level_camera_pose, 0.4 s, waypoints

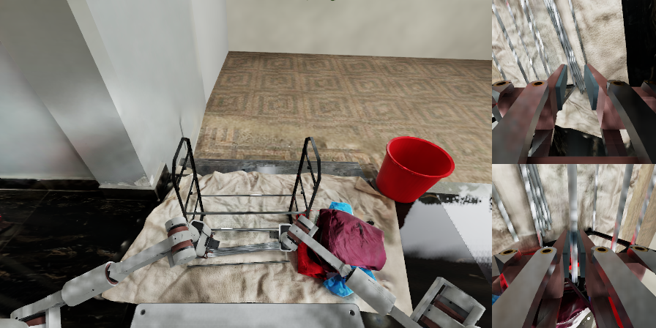R 148 877 481, 9 82 56, 2 -56 83, 8. L -123 773 368, 12 95 29, -25 31 -92, 21. Base. Camera 1051, 0 71 71, 100 0 0
R537719370509582556502444583008 L469693342512595529475531408021 B500500500

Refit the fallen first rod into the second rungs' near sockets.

R537719370509582556502444583000 L460699333504597526481526405022
